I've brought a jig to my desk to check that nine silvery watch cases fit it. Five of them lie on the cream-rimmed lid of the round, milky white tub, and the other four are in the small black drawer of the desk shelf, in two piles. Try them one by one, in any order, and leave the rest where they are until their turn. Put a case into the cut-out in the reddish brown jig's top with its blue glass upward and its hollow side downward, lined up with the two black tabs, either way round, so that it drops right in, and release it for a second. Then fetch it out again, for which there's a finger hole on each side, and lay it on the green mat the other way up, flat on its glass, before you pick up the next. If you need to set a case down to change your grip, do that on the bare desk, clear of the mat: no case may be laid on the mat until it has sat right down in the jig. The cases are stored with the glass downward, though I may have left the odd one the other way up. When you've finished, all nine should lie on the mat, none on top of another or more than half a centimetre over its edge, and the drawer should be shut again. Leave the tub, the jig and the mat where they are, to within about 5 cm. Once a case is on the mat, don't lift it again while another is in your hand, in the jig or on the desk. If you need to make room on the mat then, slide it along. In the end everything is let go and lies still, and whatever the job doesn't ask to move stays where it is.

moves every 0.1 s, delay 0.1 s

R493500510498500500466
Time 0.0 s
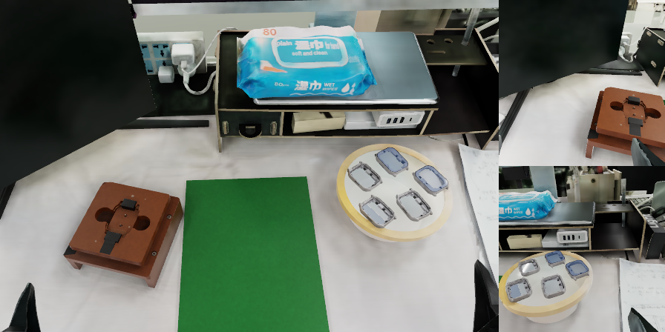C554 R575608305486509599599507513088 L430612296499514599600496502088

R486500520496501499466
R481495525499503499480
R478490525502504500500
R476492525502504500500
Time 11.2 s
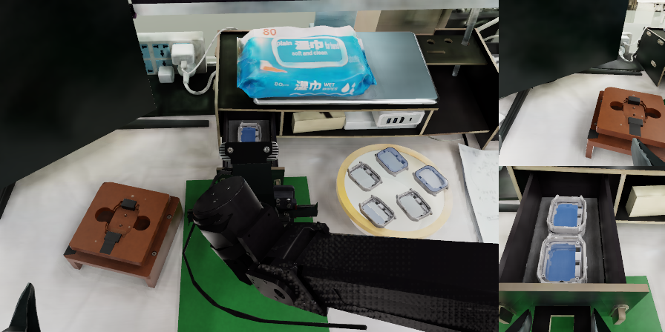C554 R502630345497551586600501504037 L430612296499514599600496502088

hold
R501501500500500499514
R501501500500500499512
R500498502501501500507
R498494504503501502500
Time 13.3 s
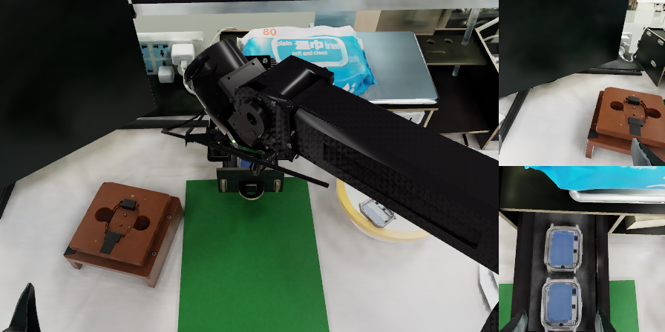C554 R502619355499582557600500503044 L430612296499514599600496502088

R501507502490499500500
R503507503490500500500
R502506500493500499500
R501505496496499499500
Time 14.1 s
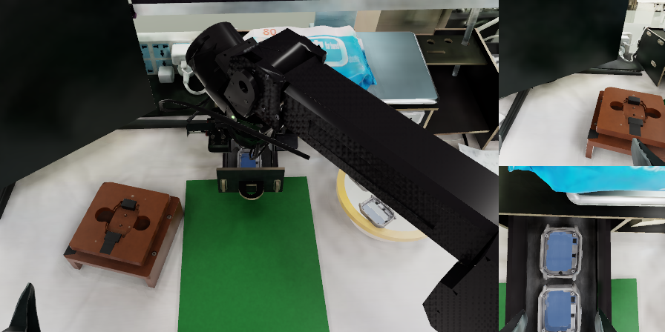C554 R503622358500588547600499502044 L430612296499514599600496502088

R498497498
R499497499
R500498499
hold
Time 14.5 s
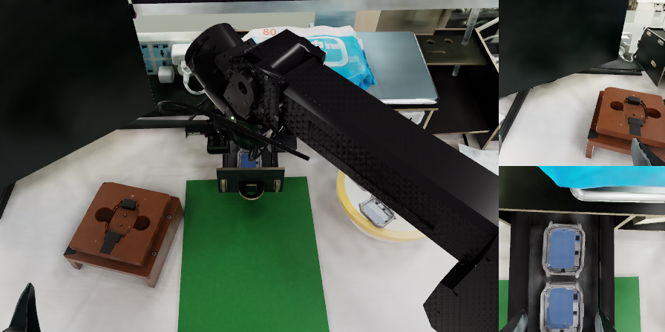C554 R502621357499588547600500503044 L430612296499514599600496502088

hold
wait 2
R500506501497501500500
R500511502495501500500
R499518502493501499500
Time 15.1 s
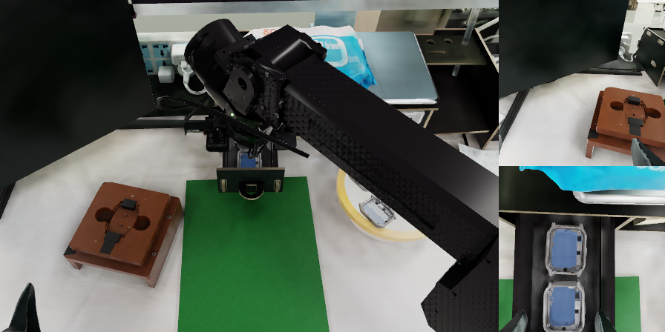C554 R501621357498589546600500503044 L430612296499514599600496502088

R501521502493501499500
R502518501494501499500
R500512501496501500500
R500510500
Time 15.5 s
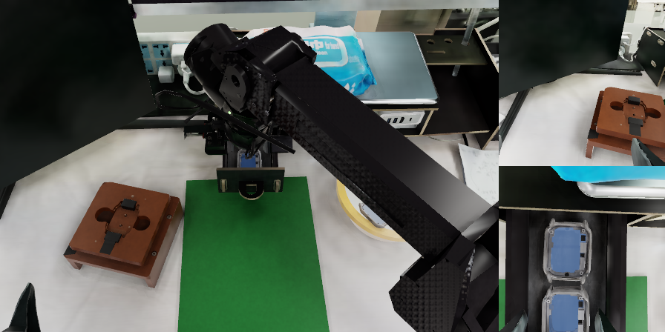C554 R501626358499591541600500503044 L430612296499514599600496502088

R501510499
R501510500
R500507502
R499503503
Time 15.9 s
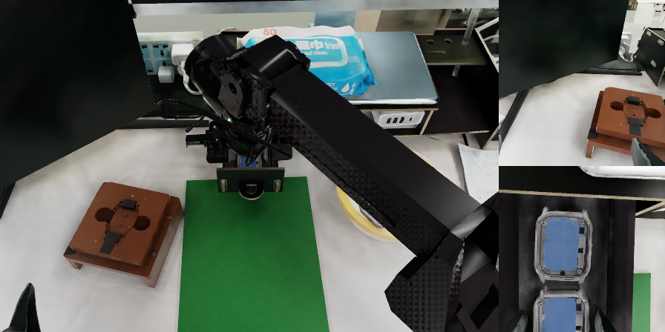C554 R501630357500593537600498503044 L430612296499514599600496502088

R499503503
R499502503
R499500502
hold
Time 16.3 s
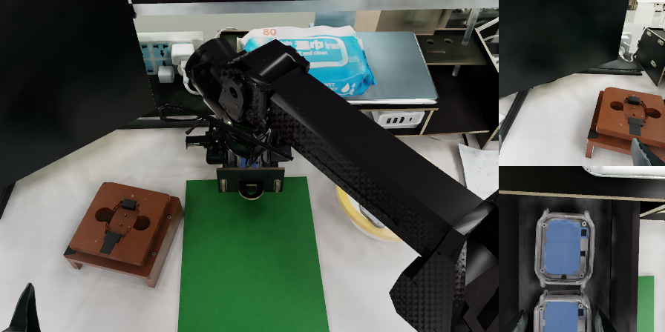C554 R501631357500592538600499503044 L430612296499514599600496502088

hold
R500500502501501501485
R500500501501501501485
R500499501501501500492
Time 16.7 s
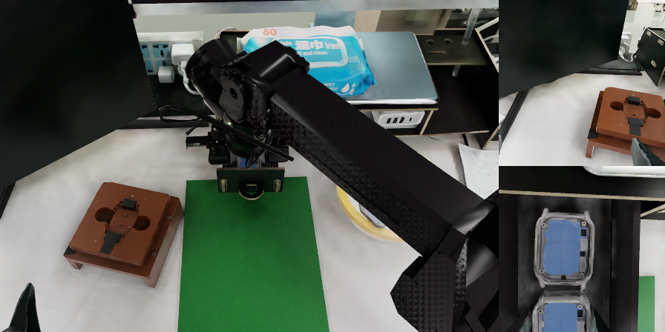C554 R501631357500592538600499503037 L430612296499514599600496502088

R500499501500500500492
R501500501500500500492
R501496499501500499490 L512499503496503493460
R499487500502500499490 L525498506491506487460
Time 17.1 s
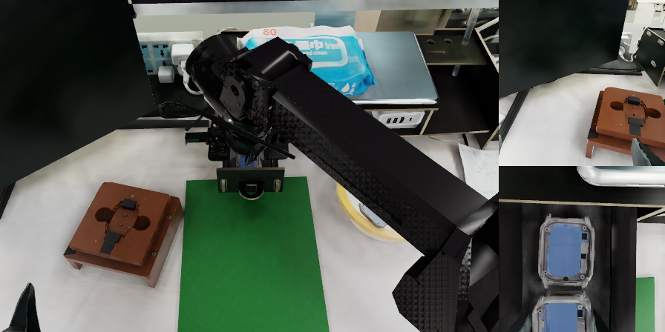C554 R501630358499592539600500502037 L431612296500515599600495501081

R499478502504500499490 L533492508492505485474
R501479502505500499490 L534490509494503486494
R502486500503500498490 L533491510494502487500
R501490501 L519492507497500491500
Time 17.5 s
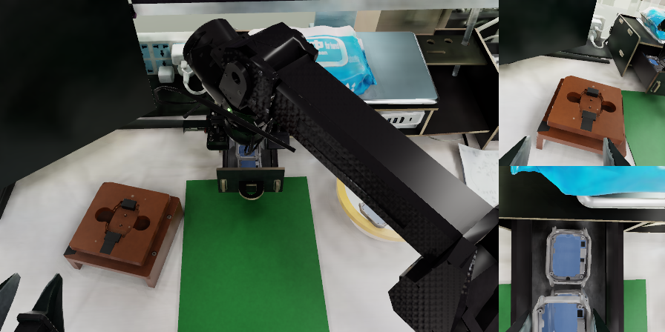C554 R501623359499590544600501502037 L444612299512526596598479493049

R502491497501500504490 L520491507497501491500
R504498491498500508490 L528492508496502490500
R500489492500501514490 L536491509495503488500
R498484500503501512490 L523492507497501491500
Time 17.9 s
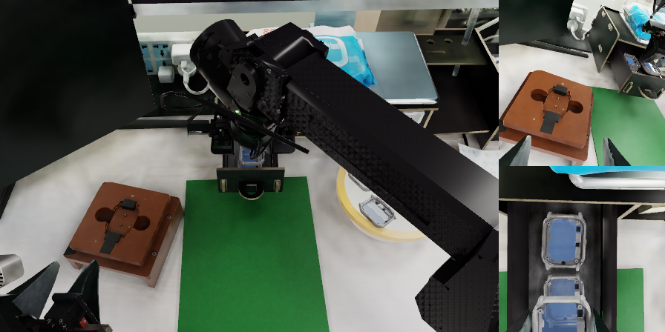C554 R502622356494591541600505502037 L454610302520531593594468491049

R498489497501501512490 L522491507496501490500
R499494492499501513490 L529492509495502489500
R499491490499501516490 L537492510494504487500
R498490496501500512490 L523493506496502491500
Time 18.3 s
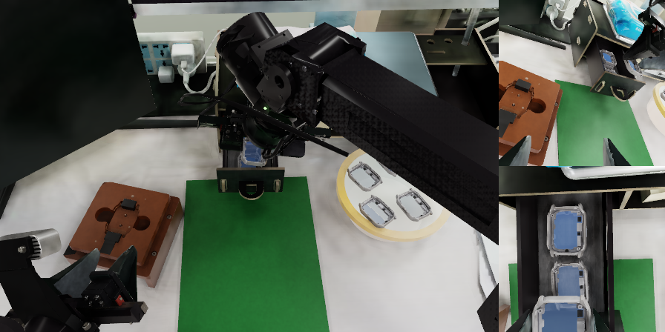C554 R503619353482590540598520500037 L465609306527535590590457490049

R499491495501500513490 L524492506495503489500
R501492489499501516490 L532493507493504487500
R499490490499501515490 L530495506493505488500
R501488491500501518490 L529493506493505486500
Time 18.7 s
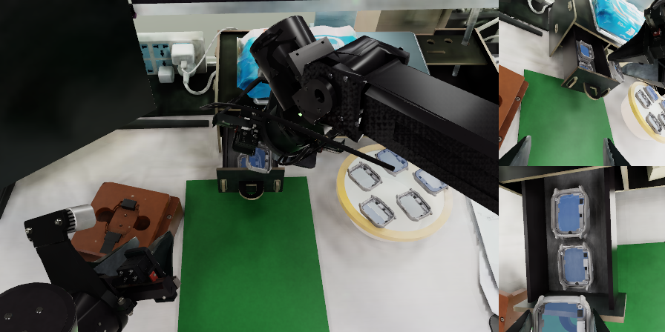C554 R505617349468587539593536497037 L475607309535538586583445491049

R502490487499501521490 L531493507491506484500
R502488485499501524490 L531493506489508481500
R501486486500501524490 L528493505489508480500
R500487485499500524490 L524494504489508481500
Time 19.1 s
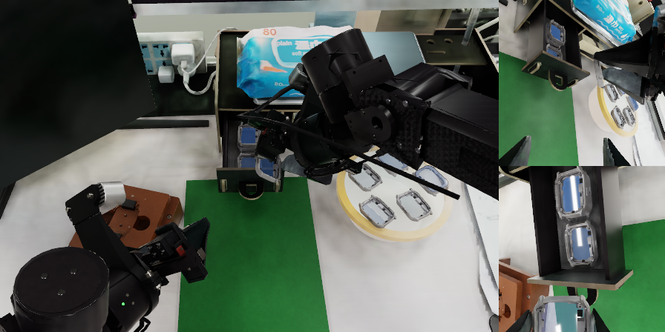C554 R507615343449578537582557492037 L486606312549539578569428492049

R500487484499500524490 L522493503489508481500
R501487484499501525490 L518493502489508481500
R501486484499501525490 L516493501488508481500
R501486484499500525490 L515493501488508481500
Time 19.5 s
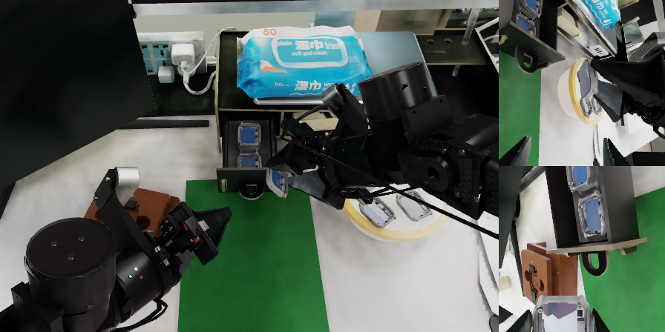C554 R510612336430562536562577486037 L492605314564536568550414498049

R501486484499500524490 L515493501489509480500
R499486483499500524490 L514493501489509480500
R499485483500500524490 L514492501489509481500
R498487490501499517490 L509492499494506487500
